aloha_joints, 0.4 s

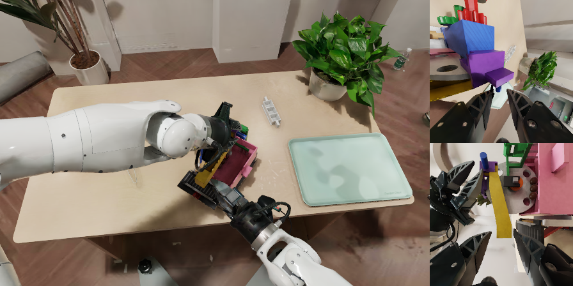R joints -108 -54 58 -117 107 -3 8, 362 4 155, 77 64 0, 1 -2 -100, 41. L joints -20 -58 35 -102 148 -11 13, 483 -61 219, 41 -61 -67, 62 -36 70, 24. Camera 83 16 816, 53 -2 -85, -5 -100 0
[-0.345, -1.019, 0.603, -1.788, 2.580, -0.185, 0.232, 0.29, -1.885, -0.937, 1.021, -2.044, 1.867, -0.046, 0.132, 0.50]

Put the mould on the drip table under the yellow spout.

[-0.390, -0.859, 0.581, -2.002, 2.468, -0.308, 0.205, 0.31, -1.950, -0.795, 1.102, -2.180, 1.845, -0.076, 0.047, 0.48]
